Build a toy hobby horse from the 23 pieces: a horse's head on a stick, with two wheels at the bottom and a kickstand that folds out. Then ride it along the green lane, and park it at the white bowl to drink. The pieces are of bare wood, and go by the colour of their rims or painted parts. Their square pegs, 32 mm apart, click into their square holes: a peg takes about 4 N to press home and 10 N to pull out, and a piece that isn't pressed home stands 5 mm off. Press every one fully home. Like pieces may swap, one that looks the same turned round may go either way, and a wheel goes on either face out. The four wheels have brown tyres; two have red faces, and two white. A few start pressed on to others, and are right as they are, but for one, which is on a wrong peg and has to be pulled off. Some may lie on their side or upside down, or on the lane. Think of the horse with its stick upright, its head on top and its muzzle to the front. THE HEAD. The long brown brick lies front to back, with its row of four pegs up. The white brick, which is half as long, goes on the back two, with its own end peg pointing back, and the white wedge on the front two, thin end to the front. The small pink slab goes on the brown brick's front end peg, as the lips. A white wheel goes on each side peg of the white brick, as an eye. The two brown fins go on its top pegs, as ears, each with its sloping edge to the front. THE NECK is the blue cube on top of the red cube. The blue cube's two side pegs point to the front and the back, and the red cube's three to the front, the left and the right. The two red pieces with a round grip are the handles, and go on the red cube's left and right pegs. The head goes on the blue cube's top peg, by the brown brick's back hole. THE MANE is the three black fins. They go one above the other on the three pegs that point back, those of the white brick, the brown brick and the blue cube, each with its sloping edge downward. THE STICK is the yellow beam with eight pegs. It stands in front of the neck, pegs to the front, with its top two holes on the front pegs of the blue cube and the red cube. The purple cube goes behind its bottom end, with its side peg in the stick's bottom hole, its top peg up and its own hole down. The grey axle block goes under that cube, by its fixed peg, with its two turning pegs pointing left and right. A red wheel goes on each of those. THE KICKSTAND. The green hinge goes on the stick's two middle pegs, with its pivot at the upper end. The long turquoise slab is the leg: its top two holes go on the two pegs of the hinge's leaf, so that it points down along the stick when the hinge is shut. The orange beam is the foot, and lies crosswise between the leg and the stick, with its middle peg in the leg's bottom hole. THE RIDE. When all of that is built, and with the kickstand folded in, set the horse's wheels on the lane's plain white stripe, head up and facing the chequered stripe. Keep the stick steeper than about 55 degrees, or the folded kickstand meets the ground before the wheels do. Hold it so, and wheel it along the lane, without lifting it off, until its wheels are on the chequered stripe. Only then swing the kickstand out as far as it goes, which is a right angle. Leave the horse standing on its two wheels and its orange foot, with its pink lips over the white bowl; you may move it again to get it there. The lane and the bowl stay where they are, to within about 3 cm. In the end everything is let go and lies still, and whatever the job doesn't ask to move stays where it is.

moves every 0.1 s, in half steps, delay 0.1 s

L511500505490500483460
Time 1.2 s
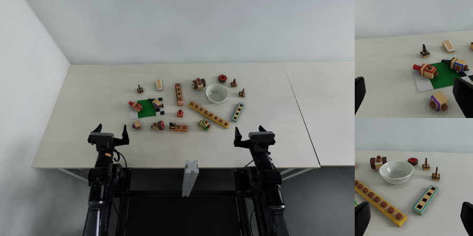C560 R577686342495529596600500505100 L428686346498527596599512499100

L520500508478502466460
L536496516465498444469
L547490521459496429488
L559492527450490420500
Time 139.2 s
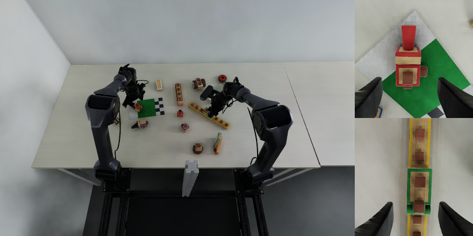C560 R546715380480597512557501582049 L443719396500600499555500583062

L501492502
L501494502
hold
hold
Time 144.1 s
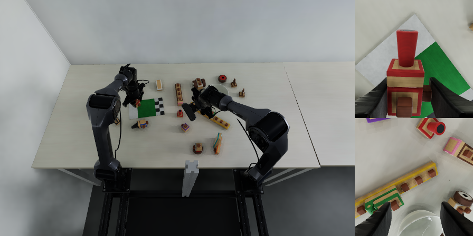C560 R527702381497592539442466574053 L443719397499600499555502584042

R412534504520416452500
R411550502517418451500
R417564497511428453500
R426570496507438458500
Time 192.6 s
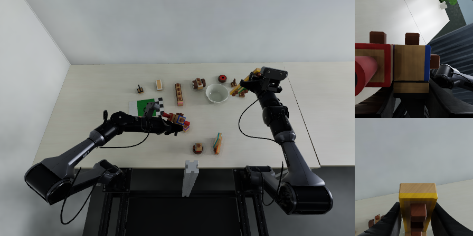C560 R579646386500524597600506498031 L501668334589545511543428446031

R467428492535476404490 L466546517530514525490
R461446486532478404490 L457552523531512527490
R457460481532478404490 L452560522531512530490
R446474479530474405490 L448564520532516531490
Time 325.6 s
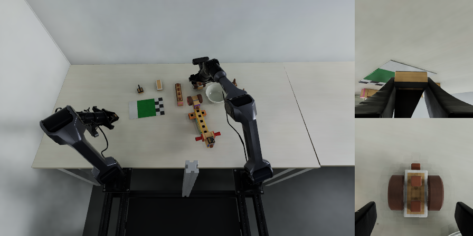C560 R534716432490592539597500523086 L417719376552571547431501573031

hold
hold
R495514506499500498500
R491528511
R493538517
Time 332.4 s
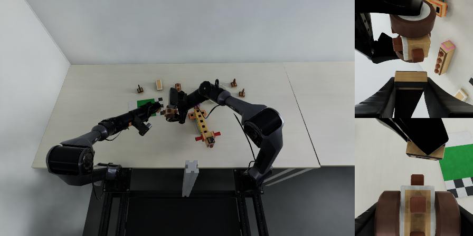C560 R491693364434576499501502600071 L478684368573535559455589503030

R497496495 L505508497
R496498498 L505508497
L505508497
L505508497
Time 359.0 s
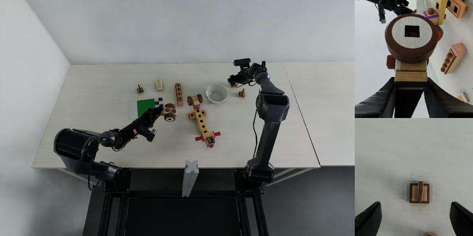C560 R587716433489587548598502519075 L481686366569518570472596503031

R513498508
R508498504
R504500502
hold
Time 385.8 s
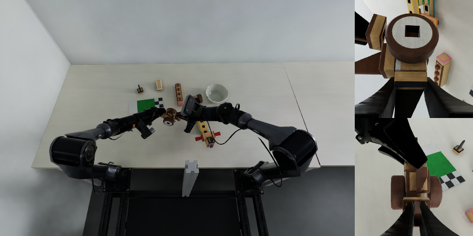C560 R500685357425559529531492595005 L483689365576539552450586509031

R497518495 L503492500
R501520494498498497495 L504490499500500497490
R503518498 L504490499
R503516498 L506488498
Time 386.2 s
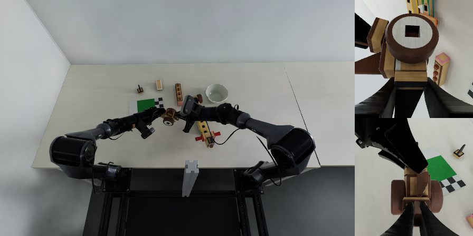C560 R499686358424558529531492595005 L482690365575539553450586507031

R503516500 L506486498
R502514503 L508486497
R500510507 L509486496503504498490
R500502510 L510488493503504498490
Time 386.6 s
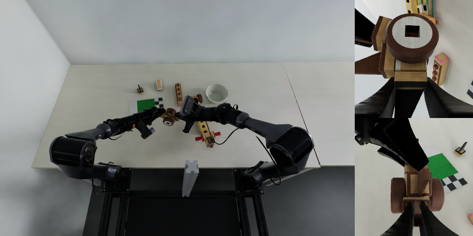C560 R498687358424559528530493595005 L482690365575540553449586507031

R499498513500500497496 L510488493503506498490
R497496517 L511490492503506498490
R499498516 L513490491502506496490
R499498513 L515490490503508498490
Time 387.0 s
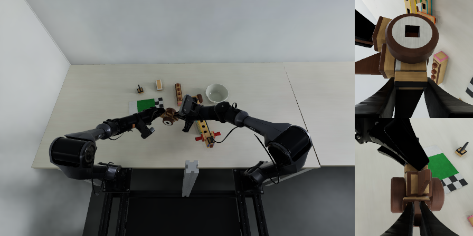C560 R498687359425560527528492596005 L482690366574540554449586506031

R501496512 L515488487505508497490
R501496509 L515488487504508495490
R501496509 L515488487505510497490
R501498509 L515490487503510498490
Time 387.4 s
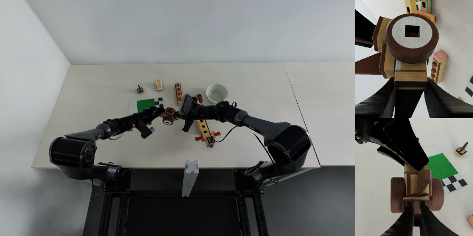C560 R498687359425560527529492596005 L481690366574540554449586506031

R501498509 L515490487502508496490
R501498509 L514490488502508496490
R503498515503504500496 L515490490503508498490
R505498521502506499496 L515492490502508496490
R505498521502506499496 L515492490502508496490
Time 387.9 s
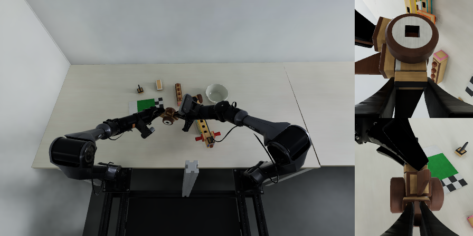C560 R498687359425560527529493595005 L481690366574540554449586506031

R504498517 L515490490503508498490
R504498512 L513494491503508498490
R504498512 L513494491503508498490
R504498512 L512494489503508498490
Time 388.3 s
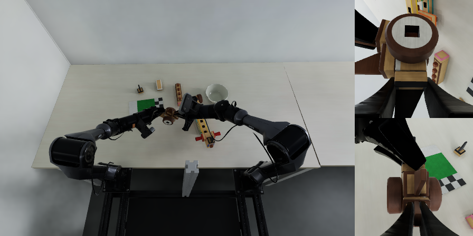C560 R498687360425560527529492595005 L482689366574539554449586507031

R504498512 L512494489502508499490
R504498512 L513494491500508497490
R504498512 L513494491500508497490
R504498512 L513494491500506497490
R504498512 L513492491502506496490
R500500510497500500496 L510492493500504497490
R496502508493496497496 L508488497500502497490
R496504505488494494496 L508488497
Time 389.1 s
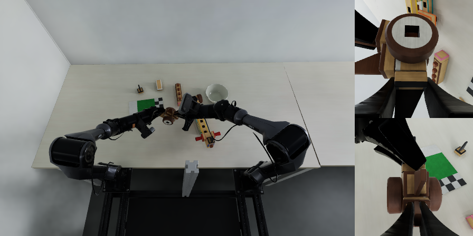C560 R498687360425561526527493596005 L481690366574540554449586506031

R498506501484494492496 L509484496504504495490
R499510496482492488496 L512482496504504495490
R498512494482492488496 L514480495505504494490
R496522488481492487496 L518468494507506490490
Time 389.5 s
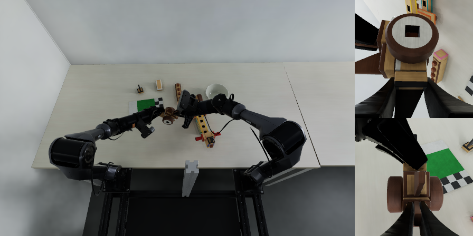C560 R497688361427565518523499597005 L481689366574540555449586506031

R493532480480492485496 L521458495510508486490
R497534482485492493496 L524450495510508483490
R503536483492494499496 L525444494511508480490
R501534480498494497495 L527442493511510480490
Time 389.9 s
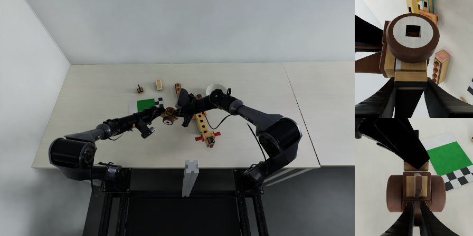C560 R497688361428569512520504598005 L482689366574539554449586508031

R498534477500494490495 L527442496511510480490
R495534476491496484495 L527442496511508480490
R495534476482500481495 L527442496511508480490
R499534481479500488495 L527442496509508479490
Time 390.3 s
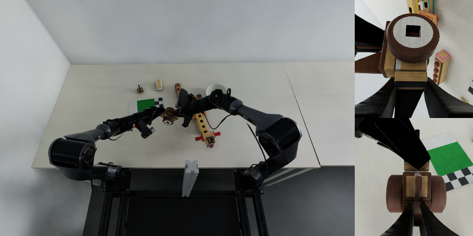C560 R497688361430571512520504598005 L482689366574539554449586508031

R501536484478500496495 L527442496511508480490
R501528484488500501495 L518464497506506488490
R498516487501498502495 L507486500504504495490
R503504490504500502495 L500498500503502500490
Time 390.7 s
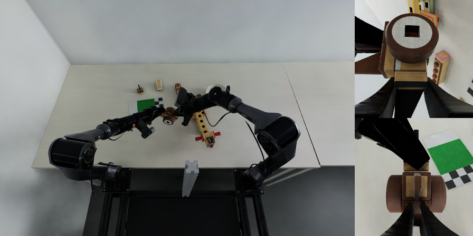C560 R497688361430571509519506598005 L482689366574539554450586506031

R507490495502502503495 L496510501501500504490
R507492495 L496508501
R503496493 L496508501
R503496493 L496508501
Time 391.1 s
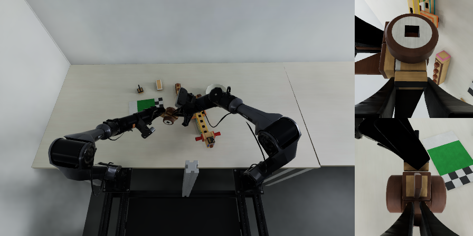C560 R497688361430570510519505598005 L482689366575539554450586507031

R503496493 L496508501
R503496493 L496508501
R503496493 L496508501
R501496494 L494508502
R501498494 L494508502
L493508505
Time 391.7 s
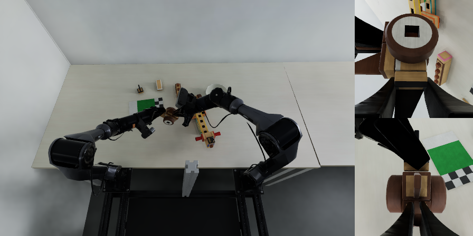C560 R497688360429570510520505598005 L482688365575538554450586509031

L493510505
L493508505
L493508505
R500498500500500500520 L493508505
R500498500500500500520 L495506503
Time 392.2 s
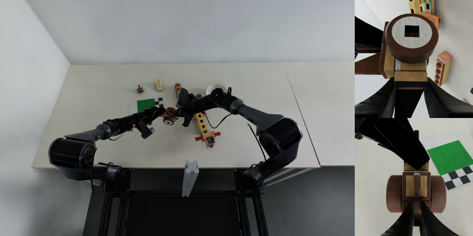C560 R497688360429570510520505598011 L483689365575538553450586509031

R500498500500500500513 L495506503
L497500502
R501504502
R501504502
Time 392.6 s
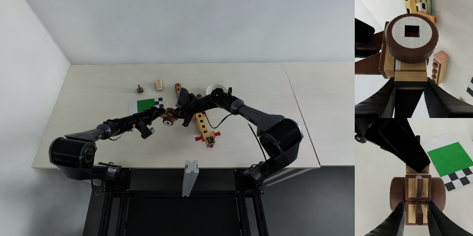C560 R497687360429569511520505598024 L482690365574540554449585507031

R510496500 L503492498
R520490501 L508488497502502496490
R538470498 L503490500499500496490
R551454493 L501490502499498496490
R543462492 L482496520484480487490
R531476492 L463502538471466479490
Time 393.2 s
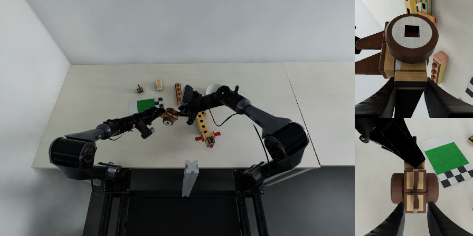C560 R503681360429569512521505598024 L482690366574540554450586504031

R516488498 L444510549459450470490
R510494500 L431518559454442466490
R506496501 L425522556452438463490
R504498502 L422524553451436461490
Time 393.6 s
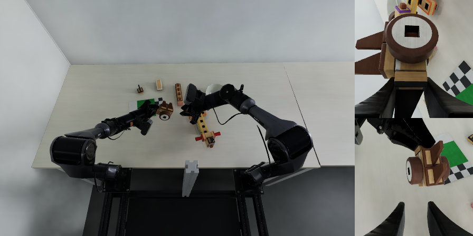C560 R505680359429569511521506598024 L472693373563544564468590470031

R504498502 L419524548454434459490
R504498502 L418524543455434458490
R504498502 L417524539459434456490
L417526535460434455490
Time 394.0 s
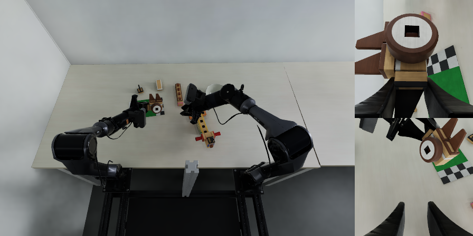C560 R505680359429570511521506598024 L459699379548551572503581441031

L415526529463434455490
L414526524465432454490
L415526519466432453490
L416526516469432453490
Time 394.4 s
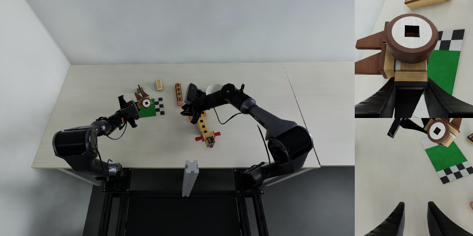C560 R505679359429570511521505598024 L447703382534556575540564434031

L417526510472432451490
L417526507475430451490
L421526502478430452490
L421526500479430453490
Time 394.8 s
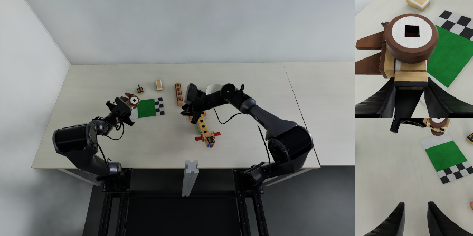C560 R506679359429570511521505598024 L432710382518563575581534452031

L425528492479430453490
L427532488482430454490
L440536488488442462490
L453540492491452470490
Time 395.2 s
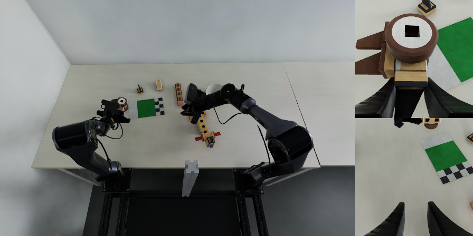C560 R506679359429570511521505598024 L420716380505570572598508485031

L470538496496470481490
L486532500500484490490
L493522505503494498490
L495514506
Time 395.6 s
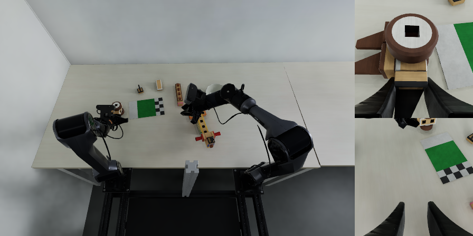C560 R506679359429570511521505598024 L417723379502572569600499498031

L497508507
L499506506
L499504506
L498504504
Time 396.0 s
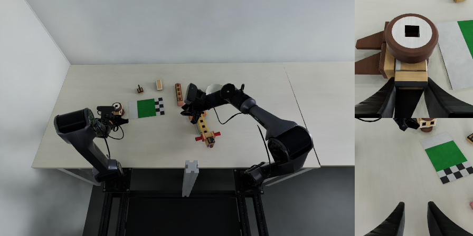C560 R506679359429570511521505598024 L417725379502572570600500498031

hold
hold
hold
hold
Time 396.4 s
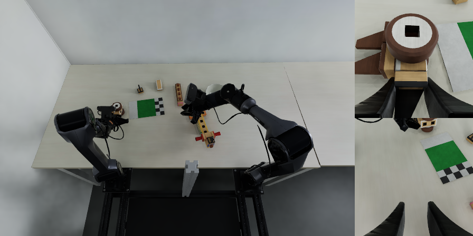C560 R506679359429570511521505598024 L417725380502571571600500498031

L499502498500500500522
L499502498500500500522
L500502500500500500518
L502500499
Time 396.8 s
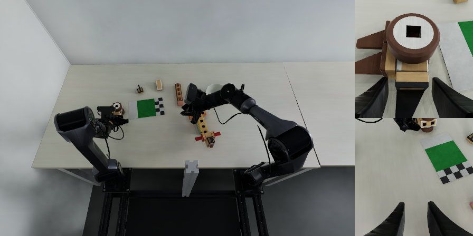C560 R506679359429570511521505598024 L417725380502571571600500498051

hold
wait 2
L501490494
L501482487499502498500
L503468476
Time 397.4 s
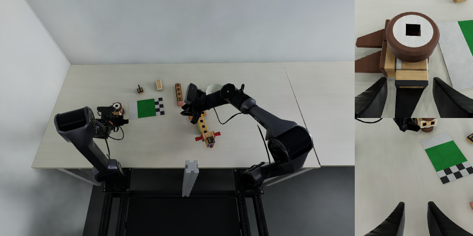C560 R506679359429570511521505598024 L416724379501570571600500498051

L503460463
L500448468501500502500
L497438478503500505500
L494414519511500509500
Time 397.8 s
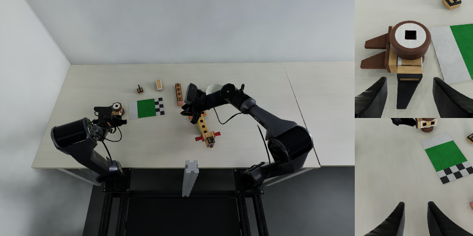C560 R506679359429570511521505598024 L417715375502569573600500498051

L491394556518498512500
L495374587522496514500
L504364603523496511500
L519374609516494506500
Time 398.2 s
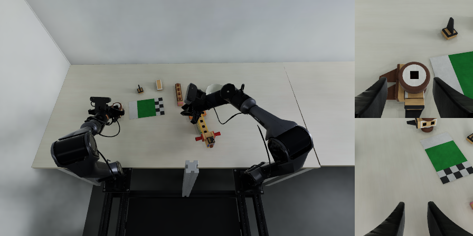C560 R506679359429570511521505598024 L416698387497561579600508498051

L529386614512492499500
L552418622501492494500
L566448627493492490500
L588474621486490488500
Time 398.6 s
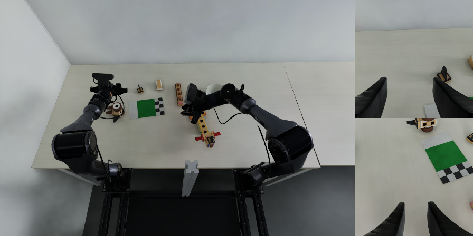C560 R506679359429570511521505598024 L423682408495557582600507501051

L604488612484490487500
L623498597482492486500
L633502584482492486500
L644510562482492486500
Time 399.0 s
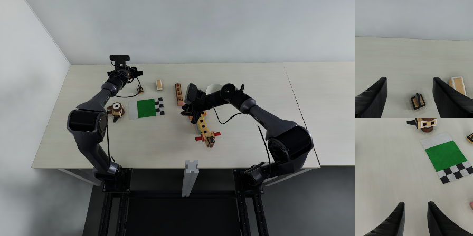C560 R506679359429570511521505598024 L440682425496564577600502504051

L651516547481494487500
L651534530480494489500
L648550518477494492500
L639572502475494493500
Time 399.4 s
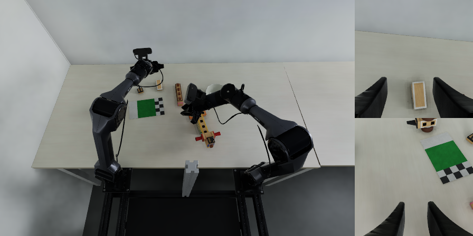C560 R506679359429570511521505598024 L469688434499573569600496506051

L630586493473494497500
L618596483476496500500
L609602474475496503500
L588594469478496503500
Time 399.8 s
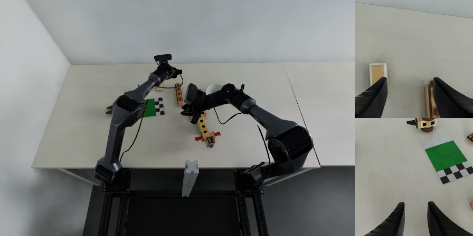C560 R506679359429570511521505598024 L488704433499581559600496507051

L573582468481496504500
L552560473487496502500
L538544478490496503500
L521518488
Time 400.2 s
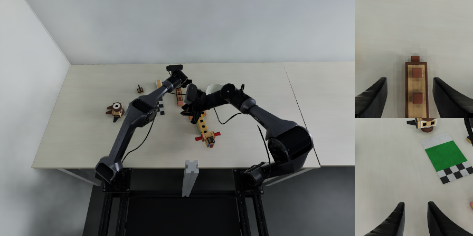C560 R506679359429570511521505598024 L500720428496587549600500508051

L510500493
L505488497
L504486499
L503486498
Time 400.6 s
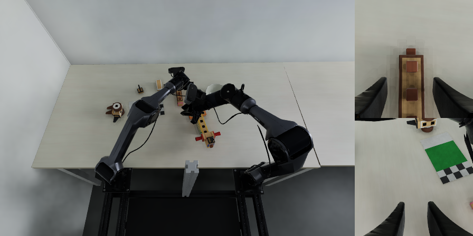C560 R506679359429570511521505598024 L501722427496588548600500509051

L503488498
L503492498
L504492499
L502496499
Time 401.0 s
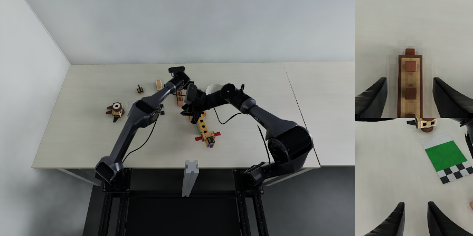C560 R506679359429570511521505598024 L501721427496588548600500509051

hold
hold
hold
L495512511504500502500
L491524521508498504500
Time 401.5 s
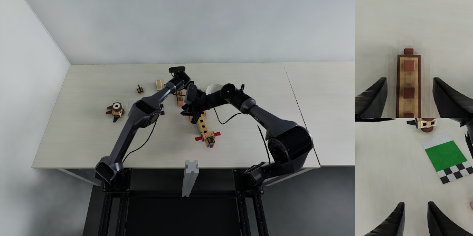C560 R506679359429570511521505598024 L501721427495588548600500510051

L491538529507498503500
L492548533
L492544533
L493536532
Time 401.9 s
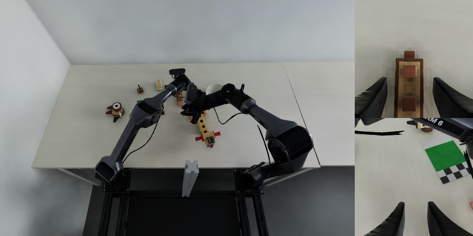C560 R506679359429570511521505598024 L501727429494587549599501510051

L491524529
L492516523
L494508516
L495504511
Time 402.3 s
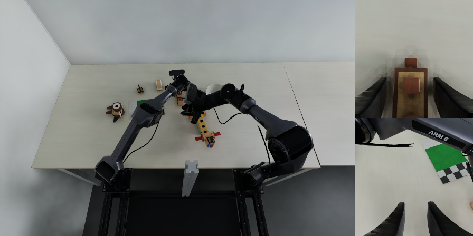C560 R506679359429570511521505598024 L501731432494587550599501511051

L496502508
L496502508
L496502508
L496502508
L496502508
L498500504
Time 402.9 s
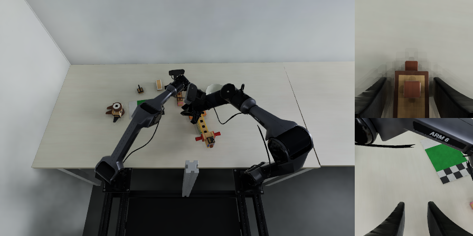C560 R506679359429570511521505598024 L500731433494586550599501511051

hold
hold
hold
hold
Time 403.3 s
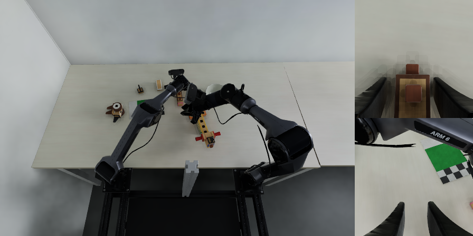C560 R506679359429570511521505598024 L500731434494586551599500511051

L500500500498500501460
L500500500498500501460
L499500498498500501464
L498502497498500501471
